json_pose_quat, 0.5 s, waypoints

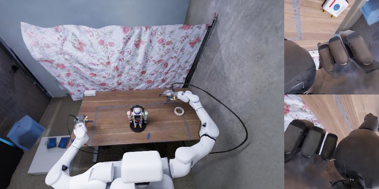R 661 -263 274, 15 9 -98, -91 -37 -17, 84, tips -56 -108 237, -59 -208 243, -20 -140 138, -1 -142 133, 16 -149 128. L 525 525 152, 13 -6 -99, 53 85 2, 91, tips -98 112 211, -102 221 215, -43 152 124, -25 150 119, -8 162 111. Camera -118 13 1284, 65 -4 -76, -6 -100 1
{"right": {"position": [0.661, -0.263, 0.274], "rotation": [0.080, -0.825, 0.557, -0.038], "gripper": 0.084, "thumb": [-0.056, -0.108, 0.237], "index": [-0.059, -0.208, 0.243], "middle": [-0.020, -0.140, 0.138], "ring": [-0.001, -0.142, 0.133], "little": [0.016, -0.149, 0.128]}, "left": {"position": [0.525, 0.525, 0.152], "rotation": [0.070, 0.277, 0.958, -0.008], "gripper": 0.091, "thumb": [-0.098, 0.112, 0.211], "index": [-0.102, 0.221, 0.215], "middle": [-0.043, 0.152, 0.124], "ring": [-0.025, 0.150, 0.119], "little": [-0.008, 0.162, 0.111]}}

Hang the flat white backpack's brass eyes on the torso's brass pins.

{"right": {"gripper": 0.086, "thumb": [-0.056, -0.109, 0.237], "index": [-0.059, -0.207, 0.243]}, "left": {"position": [0.521, 0.646, 0.052], "rotation": [-0.125, 0.196, 0.972, 0.024], "gripper": 0.093, "thumb": [-0.098, 0.113, 0.211]}}
